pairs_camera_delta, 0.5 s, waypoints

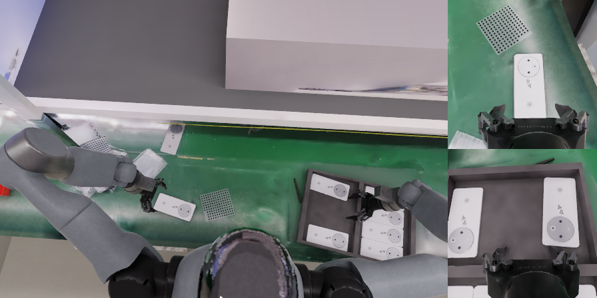R 506 241 1266, -40 29 87, 25 -87 41, 82. L -247 203 1231, 29 45 85, -33 88 -36, 93. Camera 1279, 1 -38 -92

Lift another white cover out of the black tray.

R: position x=+5 y=-1 z=-9 rotation rx=-0.1 ry=-0.5 rz=-0.1 grip=-1 | L: position x=+0 y=+1 z=-1 rotation rx=-0.1 ry=+0.1 rz=+0.1 grip=+1
